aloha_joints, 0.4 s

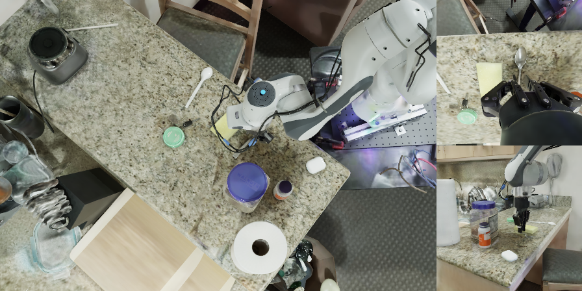R joints 18 -3 0 -135 1 132 -29, 469 155 36, -1 -1 -100, -71 70 0, 29. Camera 601 573 1401, -1 -27 -96, -100 4 0
[0.310, -0.049, 0.008, -2.351, 0.019, 2.295, -0.507, 0.33]

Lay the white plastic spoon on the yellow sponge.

[0.250, -0.033, -0.056, -2.211, 0.015, 2.179, -0.705, 0.32]
